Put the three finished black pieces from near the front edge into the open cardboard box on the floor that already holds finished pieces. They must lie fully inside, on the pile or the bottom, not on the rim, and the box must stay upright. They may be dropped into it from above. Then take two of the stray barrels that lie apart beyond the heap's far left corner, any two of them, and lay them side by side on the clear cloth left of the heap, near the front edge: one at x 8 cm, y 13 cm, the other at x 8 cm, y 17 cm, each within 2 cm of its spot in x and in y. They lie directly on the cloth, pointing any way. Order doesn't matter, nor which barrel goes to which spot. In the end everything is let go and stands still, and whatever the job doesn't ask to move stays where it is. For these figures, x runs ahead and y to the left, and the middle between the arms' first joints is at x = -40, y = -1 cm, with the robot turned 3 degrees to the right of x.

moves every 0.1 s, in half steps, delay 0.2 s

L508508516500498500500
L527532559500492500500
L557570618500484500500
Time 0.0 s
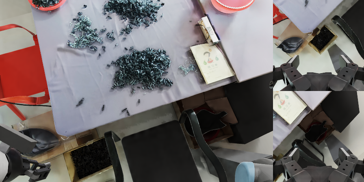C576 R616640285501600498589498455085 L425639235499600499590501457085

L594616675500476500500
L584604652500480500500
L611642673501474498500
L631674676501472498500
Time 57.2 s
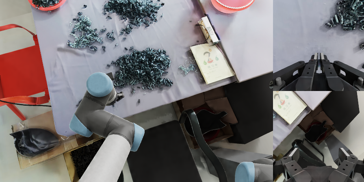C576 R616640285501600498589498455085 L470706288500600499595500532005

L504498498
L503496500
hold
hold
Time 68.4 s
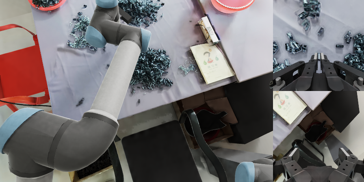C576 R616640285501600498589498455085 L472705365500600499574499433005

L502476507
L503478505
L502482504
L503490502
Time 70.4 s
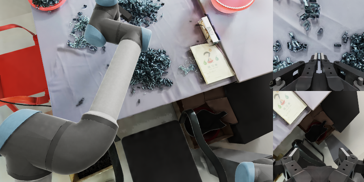C576 R616640285501600498589498455085 L472702365500600500574500433005

L501486376500448500494
L496488349500442500494
L490490327500436500494
L485496308503432500494
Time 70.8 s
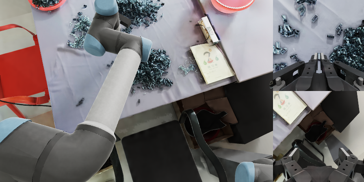C576 R616640285501600498589498455085 L473701353500600499585500448005

L477500292503430500494
L470504281503430500494
L464510276500430500494
L459512277500434500494
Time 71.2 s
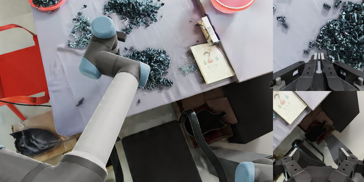C576 R616640285501600498589498455085 L471701331500600499596500473005

L457516286500438500494
L457518301500444500494
L459516326501452498494
L465514356501460498494
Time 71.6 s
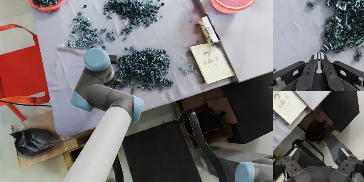C576 R616640285501600498589498455085 L466703304500600499600500501005

L473510395501470498494
L483506431500480500494
L490502461500488500494
L495500481
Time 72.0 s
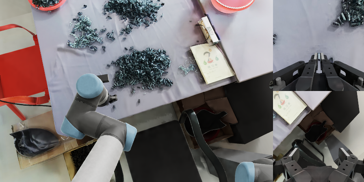C576 R616640285501600498589498455085 L462705287500600499599500517005

L499498492
L500496497
hold
hold
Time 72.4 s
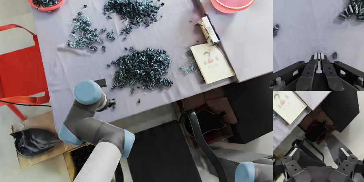C576 R616640285501600498589498455085 L461706282500600499598500522005

hold
hold
hold
L500510500
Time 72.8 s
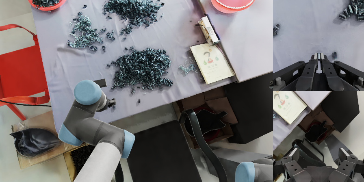C576 R616640285501600498589498455085 L461705282500600499598500522005

L500522500
L500526500
L500530500
L500526500
L500522500
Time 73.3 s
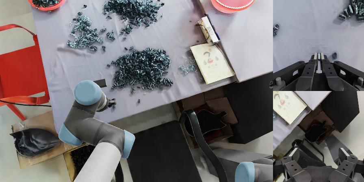C576 R616640285501600498589498455085 L461706283500600500598500522005

L500518497
L500514497
L500510497500502500516
L500510497500502500516
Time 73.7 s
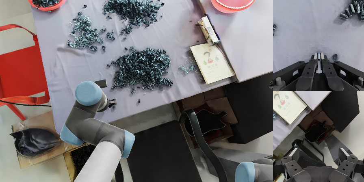C576 R616640285501600498589498455085 L461708283500600500598500522005

L498508499500500500516
L500508500500500500516
L500506500499500502508
hold
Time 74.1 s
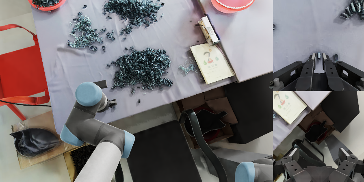C576 R616640285501600498589498455085 L461709283500600500598500522018

hold
hold
hold
L500496503
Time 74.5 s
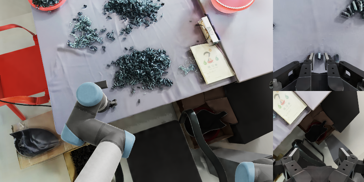C576 R616640285501600498589498455085 L461710282500600500598500522021

L500496503
L500496503
L500488503
L502480501
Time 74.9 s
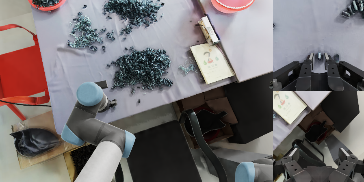C576 R616640285501600498589498455085 L461710282499600499598501522021

L500470500501500498540
L500460500501500498540
L500464500501500498540
L500460500501500498540
L500458500501500498540
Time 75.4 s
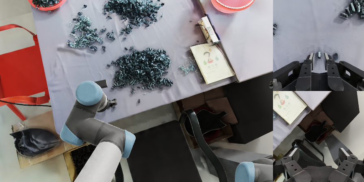C576 R616640285501600498589498455085 L461707282499600499598501522027

L499464502501500498538
L499460502501500498525
L499458502500500500523
L499464502500500500514
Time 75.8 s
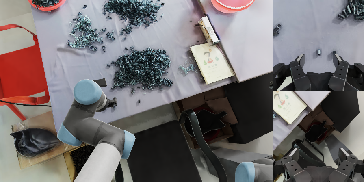C576 R616640285501600498589498455085 L461703282500600499598500522066

L499460502
L500456500
L500462500
L500472500
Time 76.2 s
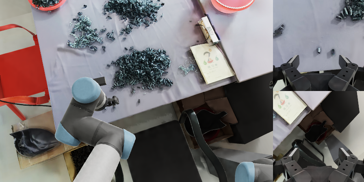C576 R616640285501600498589498455085 L461699282499600499598501522085

L499482502
L499488502
L499492502
L499494502
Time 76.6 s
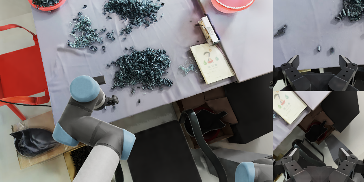C576 R616640285501600498589498455085 L461696282499600499598501522085

L500496500
hold
hold
hold
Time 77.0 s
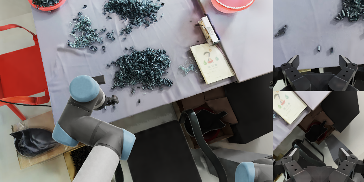C576 R616640285501600498589498455085 L461695282500600499598501522085

hold
hold
hold
hold
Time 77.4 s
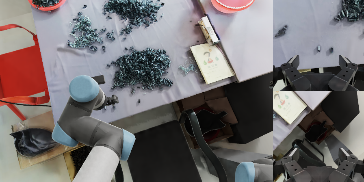C576 R616640285501600498589498455085 L461695283500600500598500522085

hold
hold
hold
hold
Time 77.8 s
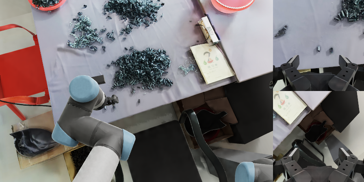C576 R616640285501600498589498455085 L461695283500600500598500522085

hold
hold
hold
hold
